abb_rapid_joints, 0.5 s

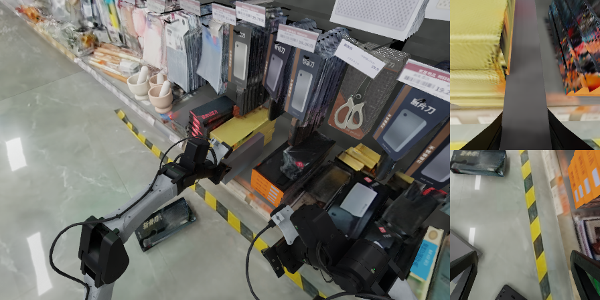R joints 36 47 70 -75 1 1, 160 -202 271, 52 34 -78, 55 -83 0, 98. L joints -37 123 114 -27 10 7, 464 -85 220, 53 -63 -57, -77 -64 0, 31. Camera -77 -56 886, 68 -4 -73, -8 -100 -2
T_ROB_R: MoveAbsJ [35.6,47.0,70.3,-74.7,1.3,1.1], vmax, fine, tool0;
T_ROB_R: g_MoveTo 98.2;
T_ROB_L: MoveAbsJ [-37.5,122.8,114.2,-27.0,10.0,7.4], vmax, fine, tool0;
T_ROB_L: g_MoveTo 30.8;

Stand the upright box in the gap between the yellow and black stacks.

T_ROB_L: MoveAbsJ [-38.3,124.6,114.1,-28.4,8.9,6.8], vmax, fine, tool0;
T_ROB_L: g_MoveTo 0.0;
